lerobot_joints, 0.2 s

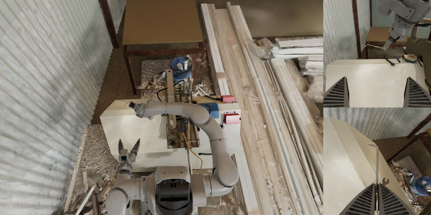R joints 46 3 -104 -75 107 -50 -31, 593 210 90, 52 27 -81, 80 -48 35, 5. L joints 128 -4 -8 -164 -5 18 -7, 338 254 120, 93 -2 -37, -1 -100 1, 117. Camera -101 31 1326, 49 0 -87, -3 -100 -2
{"right_j1.pos": 45.7, "right_j2.pos": 2.7, "right_j3.pos": -104.4, "right_j4.pos": -74.8, "right_j5.pos": 106.7, "right_j6.pos": -49.6, "right_j7.pos": -31.3, "right_grip.pos": 4, "left_j1.pos": 128.0, "left_j2.pos": -3.6, "left_j3.pos": -8.3, "left_j4.pos": -163.9, "left_j5.pos": -5.2, "left_j6.pos": 17.7, "left_j7.pos": -6.9, "left_grip.pos": 98}

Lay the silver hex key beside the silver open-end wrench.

{"right_j1.pos": 42.4, "right_j2.pos": 9.0, "right_j3.pos": -105.8, "right_j4.pos": -66.6, "right_j5.pos": 104.7, "right_j6.pos": -48.9, "right_j7.pos": -28.3, "right_grip.pos": 1, "left_j1.pos": 128.0, "left_j2.pos": -3.6, "left_j3.pos": -8.3, "left_j4.pos": -163.9, "left_j5.pos": -5.2, "left_j6.pos": 17.7, "left_j7.pos": -6.9, "left_grip.pos": 98}
